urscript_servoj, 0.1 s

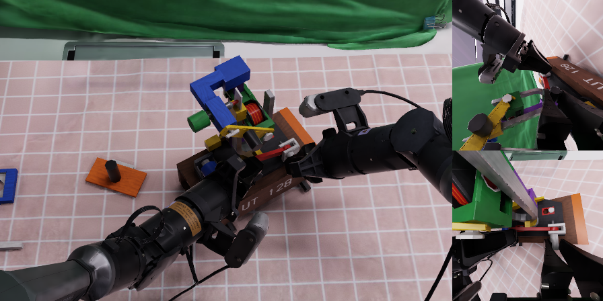R joints 12 110 -75 47 42 -44, 415 -81 98, 27 57 -78, 49 -77 -40, 24. L joints -38 105 -48 8 -34 89, 384 -11 122, 69 -63 -36, -20 31 -93, 15. Camera -1 14 861, 49 1 -87, 3 -100 0
servoj([0.2129, 1.9229, -1.3070, 0.8269, 0.7310, -0.7623]) # right
rq_move(195) # right
servoj([-0.6569, 1.8319, -0.8422, 0.1403, -0.5876, 1.5544]) # left
rq_move(217) # left

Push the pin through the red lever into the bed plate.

servoj([0.1945, 1.8966, -1.2942, 0.8155, 0.7565, -0.7573]) # right
rq_move(196) # right
rq_move(223) # left
